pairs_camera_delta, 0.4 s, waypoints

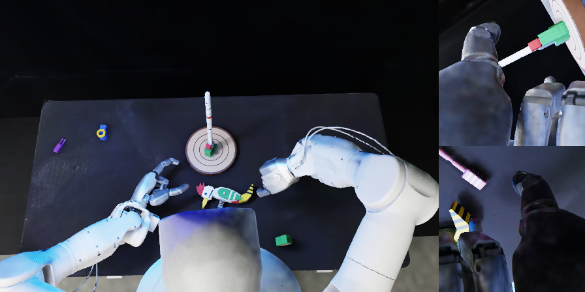R 164 121 1213, -3 16 99, 98 -19 6, 58, tips -54 -61 203, -52 -131 203, -26 -75 100, -5 -78 94, 13 -85 83. L -119 97 1202, 92 -19 35, -37 -74 57, 78, tips -54 54 199, -55 144 199, -25 76 99, -4 79 94, 15 84 84. Camera 1231, -1 -36 -93

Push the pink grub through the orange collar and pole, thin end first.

R: position x=-6 y=+1 z=+12 rotation rx=+0.0 ry=+0.0 rz=+0.0 grip=-36 thumb thumb_x=+9 thumb_y=-19 thumb_z=-4 index index_x=+9 index_y=+23 index_z=-4 little little_x=+0 little_y=+0 little_z=+0 | L: position x=+0 y=+0 z=+0 grip=+2 thumb thumb_x=+0 thumb_y=+1 thumb_z=+0 index index_x=+0 index_y=+0 index_z=+0
